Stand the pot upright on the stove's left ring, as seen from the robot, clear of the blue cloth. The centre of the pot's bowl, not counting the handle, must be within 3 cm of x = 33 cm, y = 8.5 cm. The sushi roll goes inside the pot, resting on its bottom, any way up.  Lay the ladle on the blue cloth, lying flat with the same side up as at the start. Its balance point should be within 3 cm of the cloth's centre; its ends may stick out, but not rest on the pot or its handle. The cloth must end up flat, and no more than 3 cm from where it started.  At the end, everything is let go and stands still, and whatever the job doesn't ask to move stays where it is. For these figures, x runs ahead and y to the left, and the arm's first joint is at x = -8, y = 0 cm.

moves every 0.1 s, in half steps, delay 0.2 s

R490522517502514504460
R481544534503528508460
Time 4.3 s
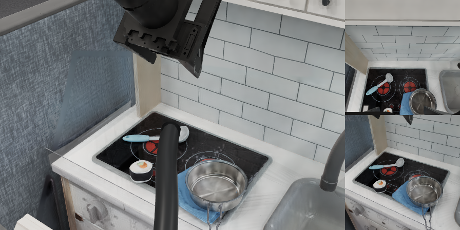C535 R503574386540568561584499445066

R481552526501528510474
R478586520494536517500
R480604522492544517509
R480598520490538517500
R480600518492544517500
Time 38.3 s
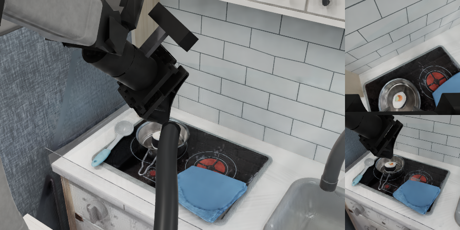C535 R493607404552570549556514419037

R420524484484446500500
R424528486486448499500
R432530485486452499500
R444528486488458499500
R462522486492472499500
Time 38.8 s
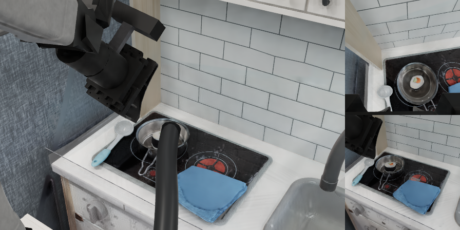C535 R479610405535574557580508441037

R468522485494476499500
R470522487496478500500
R471522489496478500500
R471520489496480500500
R473522489496480500500
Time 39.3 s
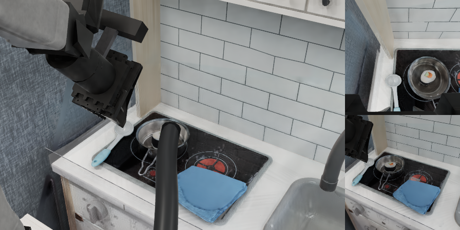C535 R475612404530575559586505450037

R473524489494482501500
R474524487494482501500
R479522488494486501500
R484522486494488503500
R488522485496492502500
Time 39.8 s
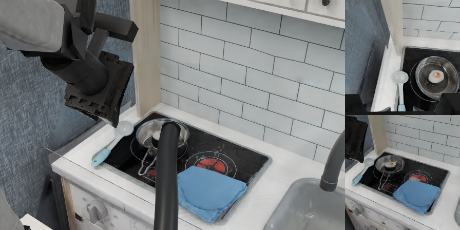C535 R472612405525576560590504458037

R489522487496494502500
R490522485496494502500
R491520487496494502500
R493516489496496500500
R495506494
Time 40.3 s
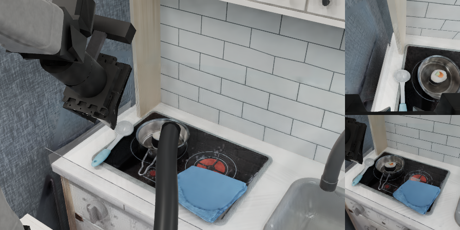C535 R471614404523577560591504459037

R498502498
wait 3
R497530494490500501500
R493560491480498502500
R493564491478498502500
R497562486478500502500
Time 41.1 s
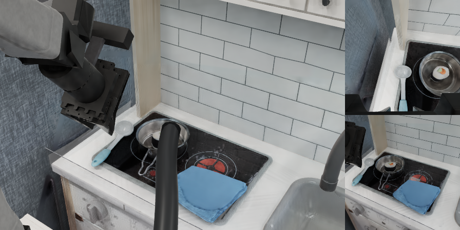C535 R470618403522579557592503461037

R499550488482500502500
R499538490486500501500
R499530494490502501500
R500516498494502501500
R500512498
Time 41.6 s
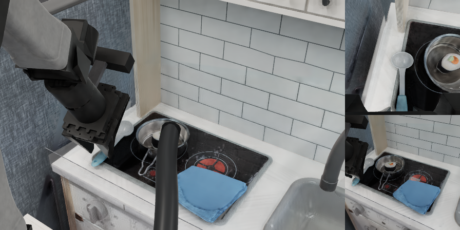C535 R469627400521585548592500461037

R502508500
R502508500
R500508500
R500508500
R500506502
R500500502
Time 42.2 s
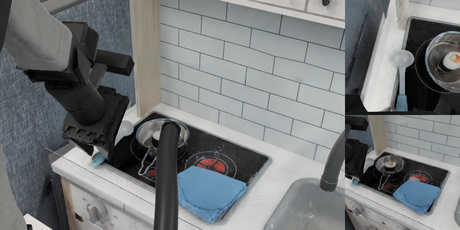C535 R469628400521586547592499461037

R500498504500500502471
R500498504500500502471
R502500502500500500485
R504500502500500500493
R504500502500500500493
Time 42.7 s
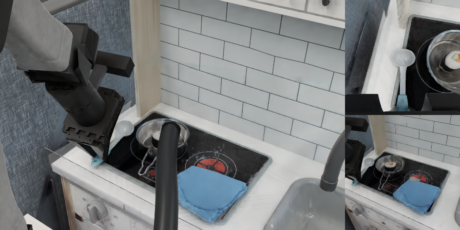C535 R468629400520586547592500462016

R502500502500500500493
R501476508508500499490
R502454516516500498490
R502418522526500497490
R505384530538500496490
R529392511534504494490
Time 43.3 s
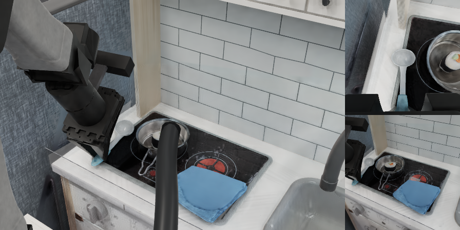C535 R468627400520585548592500462016

R551420487521506494490
R561452469510508495490
R564468457504508496490
R563474451504506496490
R565476447502506496490
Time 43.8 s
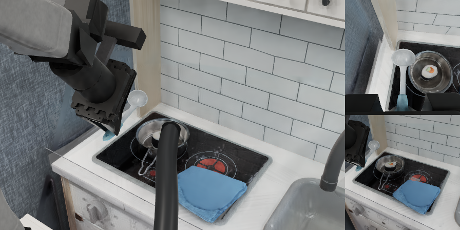C535 R477613399525578557590503456016

R566484441500504496490
R566490439500504496490
R562492439499504494490
R560498439499504494490
R560502439499502494490
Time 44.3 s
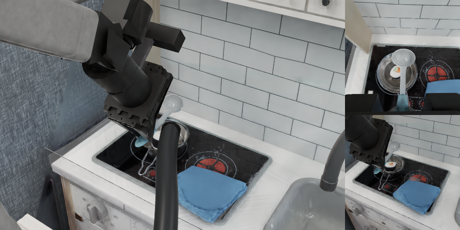C535 R493610390531578554586501448016

R560504439500502496490
R558512444499502494490
R555518448499502494490
R549524451499504494490
R528522465
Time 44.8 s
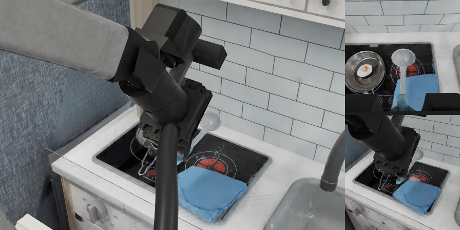C535 R507612379536578551582499443016

R507536475492498503490
R494544481489496509490
R494548481489496511490
R496538482491498509490
R497526486494498505490
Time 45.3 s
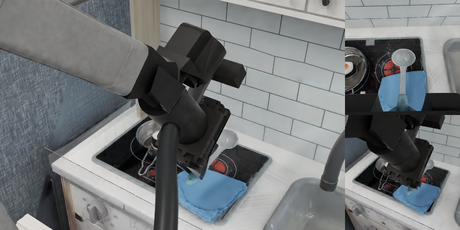C535 R511618375534581547581499442016

R497518488496498504490
R497516488496498502490
R497518488496500504490
R495520488496500504490
R495516488
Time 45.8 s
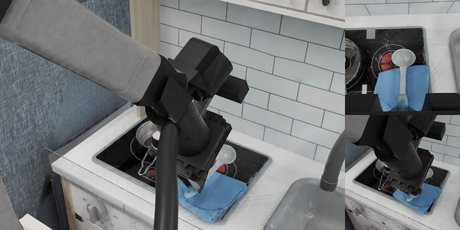C535 R510623374531585544582500442016

R497512488496500502490
R497510490
R497508490
R499504490
R499502492
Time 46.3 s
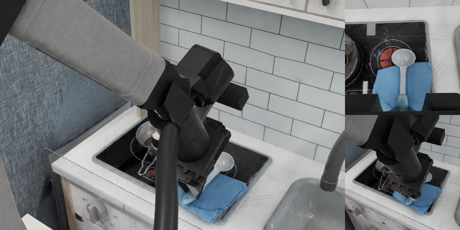C535 R510625373529586542582501442016

R499502492
R499502492
R499502492
R499502492
R499502494
hold
R500496500
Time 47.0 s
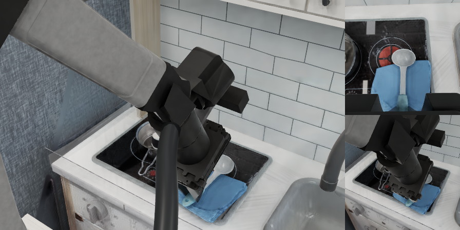C535 R509626372528587541582501442016

R502494502
R502494502
R502494502
R502494502
R502496502
hold
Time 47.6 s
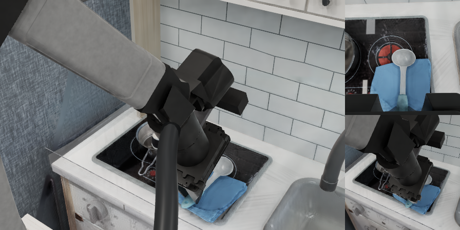C535 R509626372529586541582500442016

hold
hold
R500500500500500500516
R500500500500500500516
R500500500500500500514
hold
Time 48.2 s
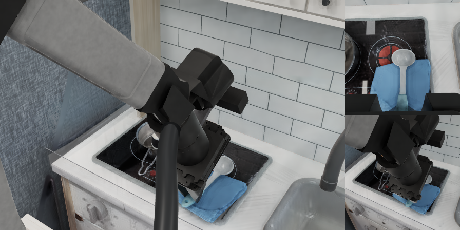C535 R509626372529586542582500442034

hold
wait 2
R505476506505500493500
R509454511513500489500
R513430513518500482500
R513420513520500480500
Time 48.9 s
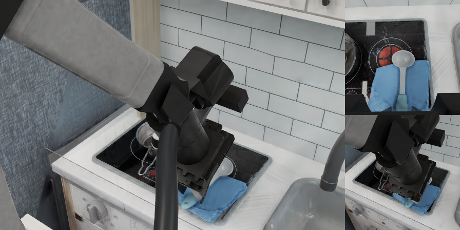C535 R510622373531584544582500442032

R500428500513500487540
R489440489506500495540
R480446482500500500528
R484438486502500500507
R500442500
